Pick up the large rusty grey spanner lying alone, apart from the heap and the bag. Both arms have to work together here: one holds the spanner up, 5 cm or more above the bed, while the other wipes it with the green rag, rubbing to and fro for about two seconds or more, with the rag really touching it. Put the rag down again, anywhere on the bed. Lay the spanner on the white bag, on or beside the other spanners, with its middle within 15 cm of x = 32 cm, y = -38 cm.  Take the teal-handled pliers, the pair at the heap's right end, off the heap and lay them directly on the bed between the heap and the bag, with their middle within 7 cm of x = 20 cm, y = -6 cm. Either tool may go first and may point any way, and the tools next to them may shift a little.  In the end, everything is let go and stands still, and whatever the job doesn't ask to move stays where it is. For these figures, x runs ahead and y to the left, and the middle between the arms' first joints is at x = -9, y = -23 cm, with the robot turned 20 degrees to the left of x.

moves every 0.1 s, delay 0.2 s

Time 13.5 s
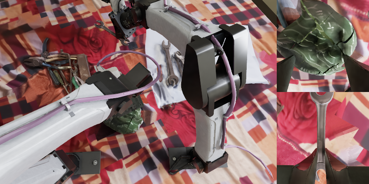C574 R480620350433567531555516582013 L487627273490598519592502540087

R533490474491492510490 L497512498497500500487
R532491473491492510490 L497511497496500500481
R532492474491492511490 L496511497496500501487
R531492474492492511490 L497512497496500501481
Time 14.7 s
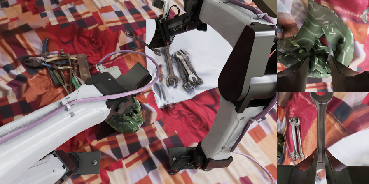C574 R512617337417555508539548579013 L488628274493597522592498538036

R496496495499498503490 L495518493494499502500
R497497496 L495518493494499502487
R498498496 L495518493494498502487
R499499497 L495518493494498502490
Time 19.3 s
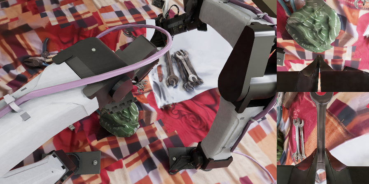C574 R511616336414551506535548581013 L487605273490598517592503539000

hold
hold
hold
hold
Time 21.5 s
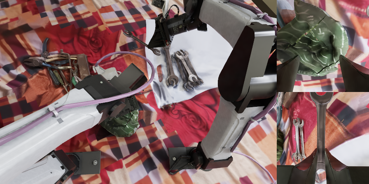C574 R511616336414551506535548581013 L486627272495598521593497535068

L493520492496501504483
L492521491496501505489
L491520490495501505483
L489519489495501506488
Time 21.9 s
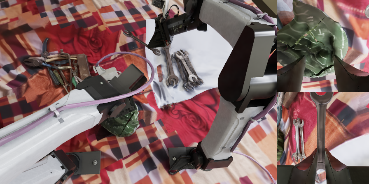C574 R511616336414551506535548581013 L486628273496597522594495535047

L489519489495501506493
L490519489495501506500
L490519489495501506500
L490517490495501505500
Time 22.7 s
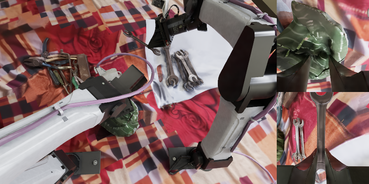C574 R511616336414551506535548581013 L486629272496598521594496535031

L492513491496501504493
L492513491496501504493
L492513491496501504482
L492513491496501504490
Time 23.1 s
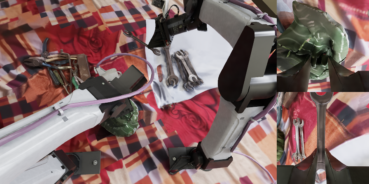C574 R511616336414551506535548581013 L486630272495598521594497535029

L492513491496501504490
L492513491496501504490
L492513491496501504490
L492513491496501504490
L492513491496501504490
L492513491496501504490
L492513491496501504490
L492513491496501504490
L492510491496501504490
L492507491496501504490
L492501491496501504490
L493494492496501504490
L494478493497501503490
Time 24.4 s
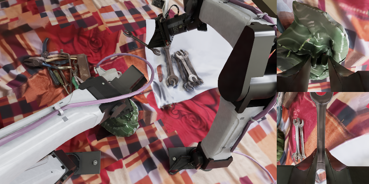C574 R511616336414551506535548581013 L486630272495598521594497535029

L497462496
L505448505502501498490
L512439512506501494490
L512439512507501494487
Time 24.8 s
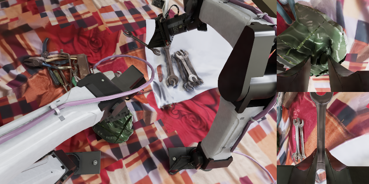C574 R511616336414551506535548581013 L481625267487598513593508535021

L508442508505501495489
L507459507505501495500
L507475507505501495500
L505486504504501497500
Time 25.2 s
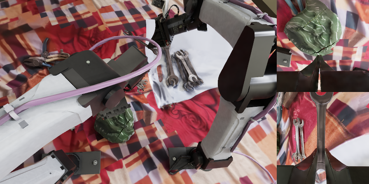C574 R511616336414551506535548581013 L483608269489598515593506535000

L504488503503501497500
L504488503503501497500
L504488503503501497500
L503490503503501497500
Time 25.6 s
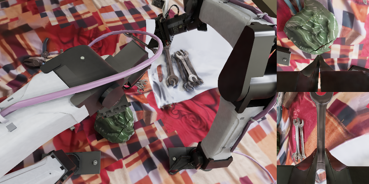C574 R511616336414551506535548581013 L483606270490598516594504535000

L502493501
L501496500
hold
hold
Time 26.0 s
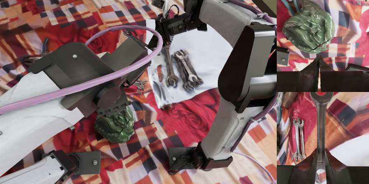C574 R511616336414551506535548581013 L484603271492598518594501535000

hold
L497511497500501500540
L495522494500502500540
L490533489499504501540
L487540485497504503540
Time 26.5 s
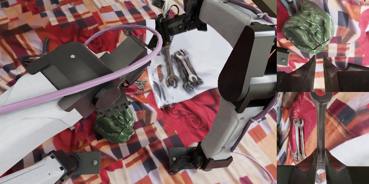C574 R511616336414551506535548581013 L484603271493598519594500534013

L486541485497504503540
L486540485497504503521
L486538485497504503500
L487536486497504502500
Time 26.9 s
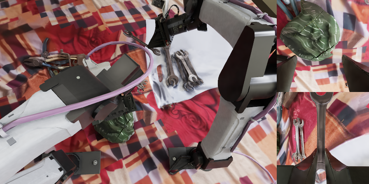C574 R511616336414551506535548581013 L482614268495598520595499531083

L490527488497503502500
L492524490497502502500
L494523493
L493520493498501502500
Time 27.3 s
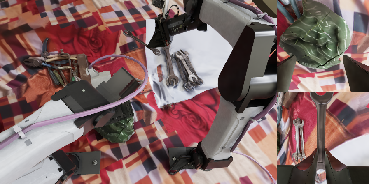C574 R511616336414551506535548581013 L480622266495598520596499527084

L493520492497501503500
L493520493497500503500
L493521493497500503500
L492520492496500504500
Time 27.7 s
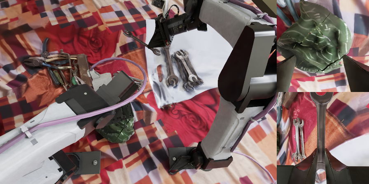C574 R511616336414551506535548581013 L480625266496598521596498526084

L492519491496500504490
L493518492496500504490
L493518492497500503483
L493518493497500503488
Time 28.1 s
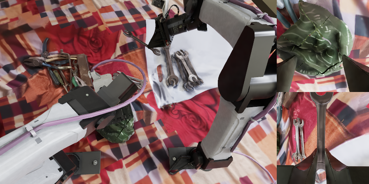C574 R511616336414551506535548581013 L480627266496598521596498526078

L492518492496499504483
L492518492496499504488
L492519492496499504482
L492520492496499504488
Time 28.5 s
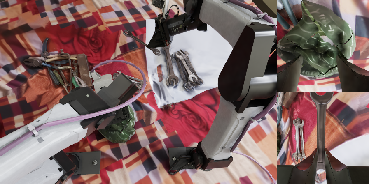C574 R511616336414551506535548581013 L480628266497598522597497526058

L492519491496499504482
L491519490496499504487
L490519490495499504492
L489520489495499505500
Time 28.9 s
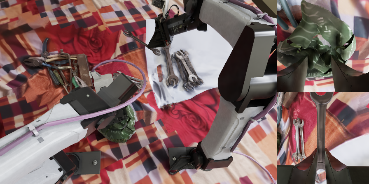C574 R511616336414551506535548581013 L480628267497597522597497526040

L489520489495499505500
L489518489495499505500
L489518489495499505488
L490517489495499505488
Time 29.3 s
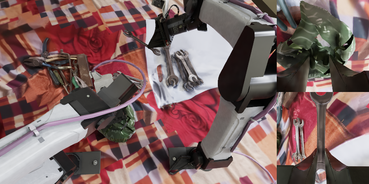C574 R511616336414551506535548581013 L481628267498597523597496526034

L489517489495499505491
L489518489494499505493
L489518489494499505493
L489518488494499505493
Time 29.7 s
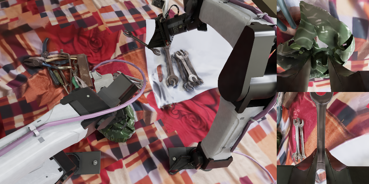C574 R511616336414551506535548581013 L481628267498597523597496526029

L489517488494499505482
L489517488494499505490
L489517488494499505490
L489517488494500505490
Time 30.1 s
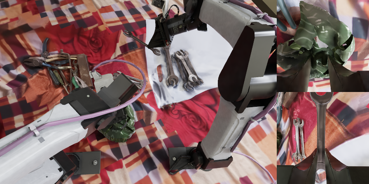C574 R511616336414551506535548581013 L481628267498597523597496526029

L490517488494500505490
L489518488494500505490
L489517488494499505490
L489517488494500505490
L489517488494500505490
L489517488494500505490
L489517488494500505490
L489518488494499505490
L489517488494499505490
L489517488494499505490
L489518487494500505490
L489517488494499505490
L489517488494499505490
L489517488494499505490
L489517488494499505490
L489517488494499505490
L489518488494499505490
L489517488494499505490
L489517487494500505490
L500500500500500500490
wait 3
L494508493497499503490
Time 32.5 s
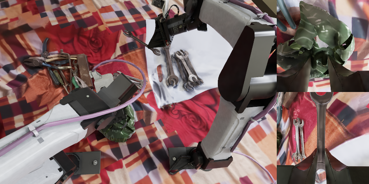C574 R511616336414551506535548581013 L481628267499597523597495525029

L489514487494499506490
L489508487494499506490
L489501488494499506490
L490484490495499505490
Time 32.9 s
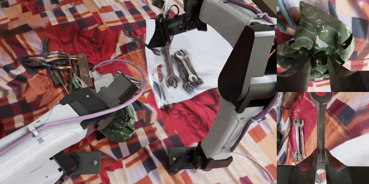C574 R511616336414551506535548581013 L481628267499597524597495525029

L492469493496499504490
L499456500
L507447508504499496482
L508445509505499495487
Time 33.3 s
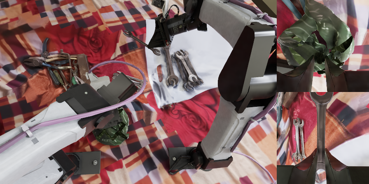C574 R511616336414551506535548581013 L476623262490598514596506526016

L506447506504499496500
L505464505503500497500
L505481505503500497500
L502492503
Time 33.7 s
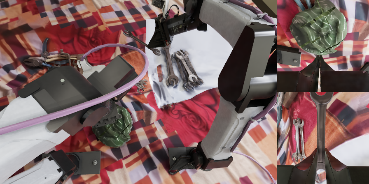C574 R511616336414551506535548581013 L477608263491598516596504526000

L501494501
L502494501
L502494501
L502495502
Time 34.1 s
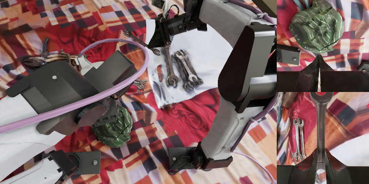C574 R511616336414551506535548580013 L478605264493598517597502526000

L501496501
L500498500
L500498500
hold
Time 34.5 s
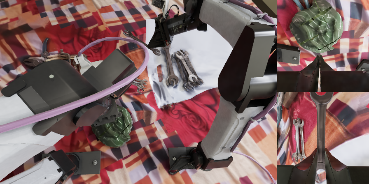C574 R511616336414551506535548580013 L478604264493598518597502526000

hold
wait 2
L498506503499507499540
L495512506498514498540
L493517508496520497533
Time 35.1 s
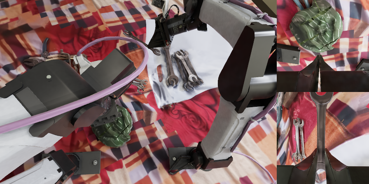C574 R511616336414551506535548580013 L478603264494598518597501525007

L488523504494524498507
L487525502493526499500
L488526501493527499500
L489527501492528498500
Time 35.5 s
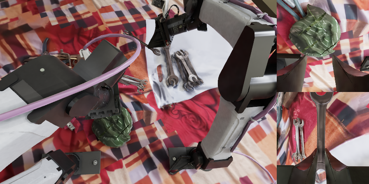C574 R511616336414551506535548580013 L477606269502598518599496510045

L489528501491528498500
L489530500491528499500
L489529500492528498500
L490529500492528498500
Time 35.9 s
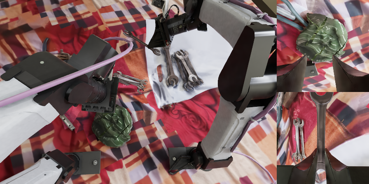C574 R511616336414551506535548580013 L475611272509599514599493485045

L489529500492528497500
L490528500492526497500
L491526498492524497500
L493523498493520497500
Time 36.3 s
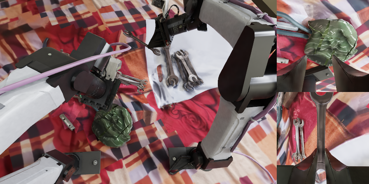C574 R511616336414551506535548580013 L472616274515599506592489461045

L495519496494514498500
L496517496495512498500
L496517497495511498500
L495518498495511498500
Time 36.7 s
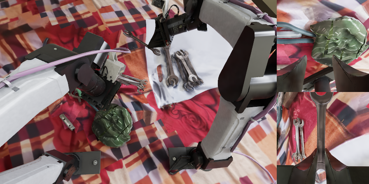C574 R511616336414551506535548580013 L470620276518598500583485446045

L495518498495511498500
L496517498495510498500
L497514497496507498500
L498512496496504499500
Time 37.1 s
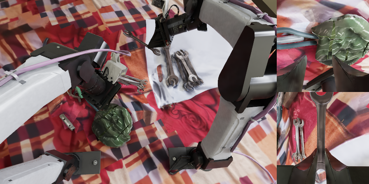C574 R511616336414551506535548580013 L469622276519598496577483438045

L499510496497502499500
L499510496496501499500
L499510496496500499500
L499510496496500499500
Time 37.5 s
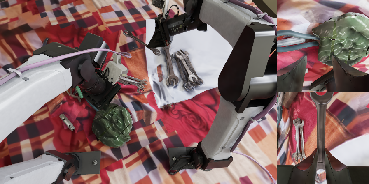C574 R511616336414551506535548580013 L469623277519598495573482435045

L499508495497500500500
L498506494
L499504496
L499502498
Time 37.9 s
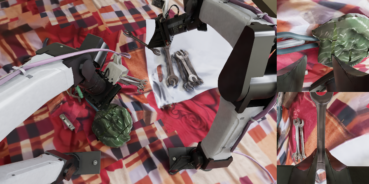C574 R511616336414551506535548580013 L469625276520598493573480435045

hold
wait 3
L501504500
L502507500
L502509498
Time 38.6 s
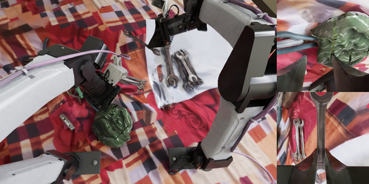C574 R511616336414551506535548580013 L469625276520598491573480435045

L502510497
L503510497
L504511497
L504510497
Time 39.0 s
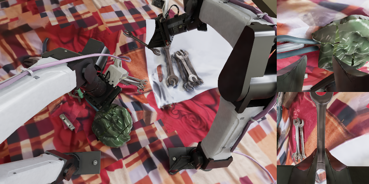C574 R511616336414551506535548580013 L469628276520598492573480435045

L504510497
L504508497
L504507496
L505507497
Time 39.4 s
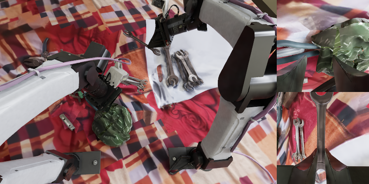C574 R511616336414551506535548580013 L469632276520598492573480435045

L505507497
L504504497
L503502497
L503501498
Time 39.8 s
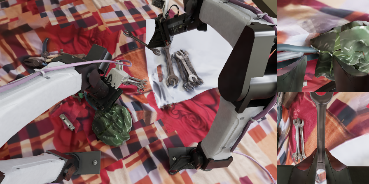C574 R511616336414551506535548580013 L469634276520598492573480435045

L503501498
L503500498
L503500498
L502500498
hold
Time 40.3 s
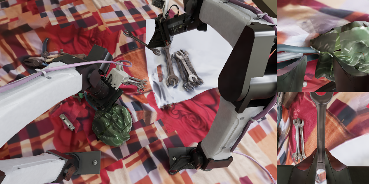C574 R511616336414551506535548580013 L470634275520598492573479435045

hold
hold
hold
hold
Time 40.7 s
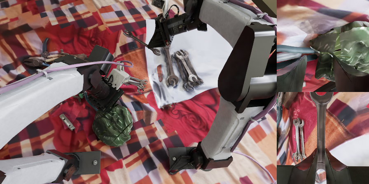C574 R511616336414551506535548580013 L470634275520598492574479436045

L501501499500500500493
L501502499500500500493
L502502498500500500487
L502502499500500500490
L503502498500500500486
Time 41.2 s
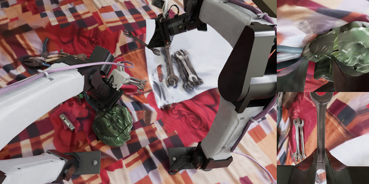C574 R511616336414551506535548580013 L470634275520598491574479436040

L503502498500500500486
L502502498500500500480
L500501499500500500480
L500501499500500500480
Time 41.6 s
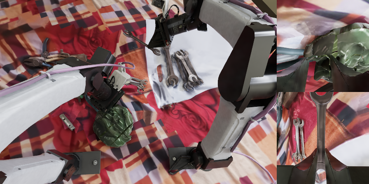C574 R511616336414551506535548580013 L471635274520598492573479435037

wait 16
L501494500
L501489500
L503482499501499500490
L506475501503497500490
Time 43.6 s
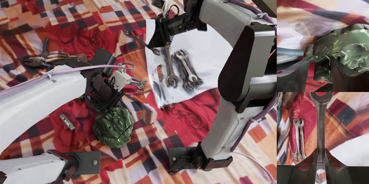C574 R511616336414551506535548580013 L472635274520598491573479435036

L512466506506493500490
L516459509509490500490
L519455509510486500490
L519452508510484501490
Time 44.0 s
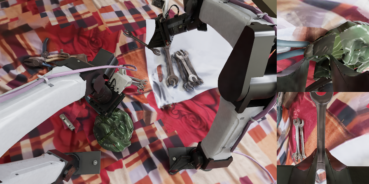C574 R511616336414551506535548580013 L472631270517598489575480437036

L517451509510482501490
L516450510511481501490
L513449512511480501490
L512448514511480501490
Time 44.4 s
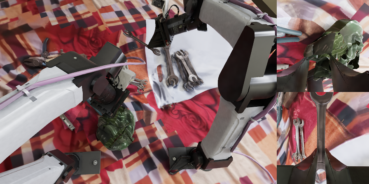C574 R511616336414551506535548580013 L477619269515599496583485446036

L510448515511480501490
L510448515511481501490
L507461513510486500490
L504475511508490499490
